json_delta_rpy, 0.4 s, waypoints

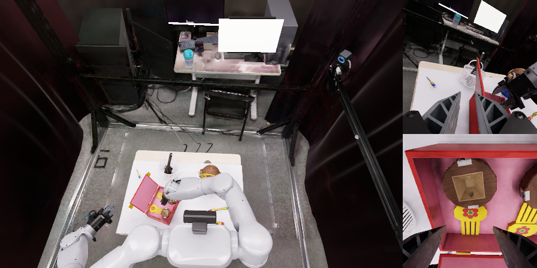R 321 239 125, 13 36 -92, -94 33 0, 58. L 207 475 291, 84 -44 -32, -30 -87 40, 17. Camera -105 -16 1518, 54 3 -84, 4 -100 -1

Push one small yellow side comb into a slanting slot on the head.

{"right": {"position": {"x": -1.1, "y": 2.3, "z": -7.8}, "rotation": {"roll": 0.1, "pitch": 0.1, "yaw": 0.2}}, "left": {"position": {"x": 0.2, "y": 0.3, "z": 0.3}}}
